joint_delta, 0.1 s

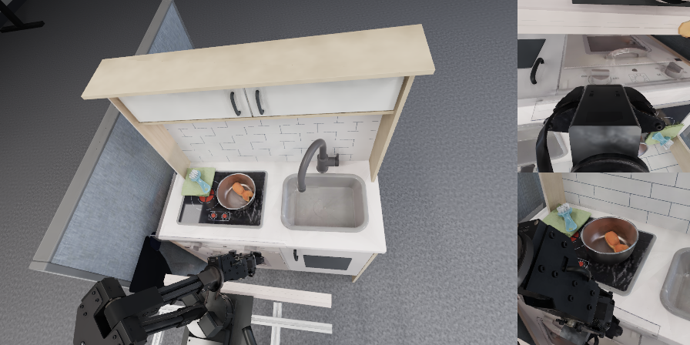R joints -39 -14 70 40 35 103, 146 -54 39, 34 21 -92, -7 98 20, 51. Camera 9 -250 746, 47 24 -85, 14 -97 -19

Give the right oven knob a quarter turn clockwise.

R532649512736393296501
